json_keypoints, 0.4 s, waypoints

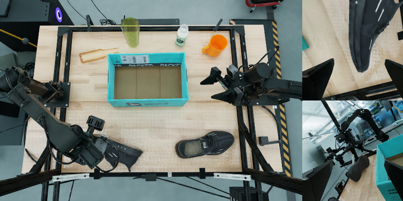R -35 -222 236, -29 95 14, 79 32 -52, 80. L -217 232 143, 3 -4 -100, -93 36 -4, 80. Camera -244 -4 981, 22 0 -98, -1 -100 0
{"right": {"points": [-0.1, -335.1, 218.6, -74.6, -237.6, 261.3, 4.7, -205.5, 209.9]}, "left": {"points": [-221.0, 237.5, 263.0, -264.0, 249.9, 141.0, -170.8, 214.3, 145.4]}}

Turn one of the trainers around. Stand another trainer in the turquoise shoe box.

{"right": {"points": [-0.3, -335.1, 218.7, -74.9, -237.7, 261.5, 4.4, -205.5, 210.1]}, "left": {"points": [-236.8, 234.9, 253.6, -274.1, 254.6, 130.7, -182.2, 216.1, 137.2]}}
